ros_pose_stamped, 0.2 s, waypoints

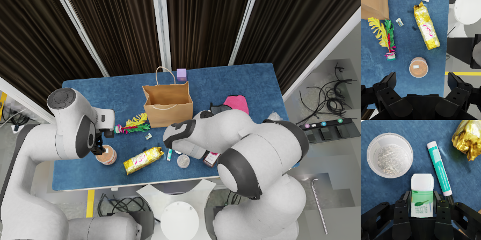R 361 -45 28, -4 30 -95, 55 80 23, 36. L 327 253 314, -2 0 -100, -100 -2 2, 85. Camera 54 -29 1165, 36 -1 -93, -6 -100 -1
right_pose: {position: {x: 0.3607, y: -0.0450, z: 0.0278}, orientation: {x: -0.283, y: -0.947, z: -0.140, w: 0.065}}
right_gripper: {position: 0.0359}
left_pose: {position: {x: 0.3270, y: 0.2534, z: 0.3139}, orientation: {x: 0.714, y: -0.700, z: -0.007, w: 0.007}}
left_gripper: {position: 0.0849}

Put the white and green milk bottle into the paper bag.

right_pose: {position: {x: 0.3600, y: -0.0460, z: 0.0305}, orientation: {x: -0.284, y: -0.946, z: -0.139, w: 0.067}}
right_gripper: {position: 0.0000}
